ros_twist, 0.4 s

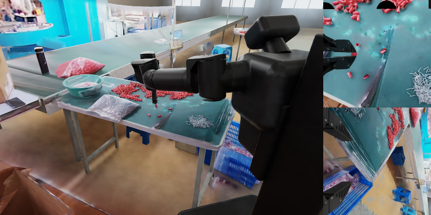R 364 -222 105, 78 15 -61, 18 -98 -1, 108. L 573 304 66, 0 -3 -100, -96 29 0, 10. Camera -545 532 635, 85 -21 -47, -23 -97 1

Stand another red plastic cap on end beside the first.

right_twist: {linear: {x: 0.000, y: 0.000, z: 0.000}, angular: {x: 0.00, y: 0.00, z: 0.00}}
right_gripper: {position: 0.108}
left_twist: {linear: {x: 0.018, y: 0.016, z: 0.001}, angular: {x: -0.40, y: 0.07, z: 0.60}}
left_gripper: {position: 0.000}
